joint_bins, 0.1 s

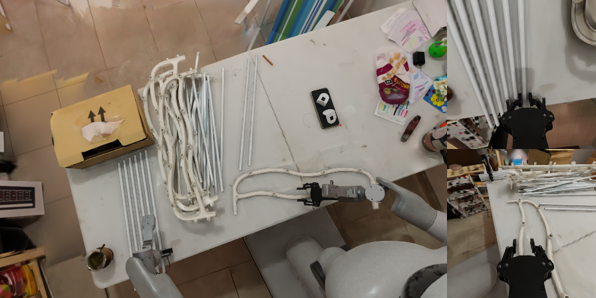R joints -25 33 -22 -116 2 16 31, 270 -30 73, 40 75 -54, 88 -47 0, 37. L joints -13 60 21 -65 -5 57 -56, 326 550 11, 0 0 -100, -27 -96 0, 19. Camera 366 258 1231, 17 -9 -98, -46 -89 0

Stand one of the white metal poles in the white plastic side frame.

128 128 128 128 128 128 128 136 128 128 128 128 128 128 128 0
